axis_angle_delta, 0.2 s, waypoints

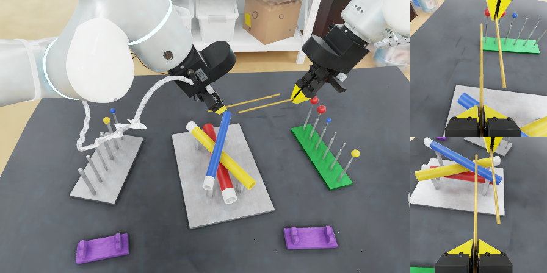R 684 -198 147, -8 49 -87, 95 30 8, 3. L 655 -15 148, 14 -47 -87, -95 -30 0, 4. Camera 183 23 592, 66 -1 -75, -2 -100 -1

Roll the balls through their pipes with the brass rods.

right position: 0.1 3.8 0.2; rotation: 0.17 -0.45 0.88 2.4; gripper: 0.0
left position: -0.4 3.6 0.2; rotation: 0.02 -0.05 1.00 1.9; gripper: 0.0
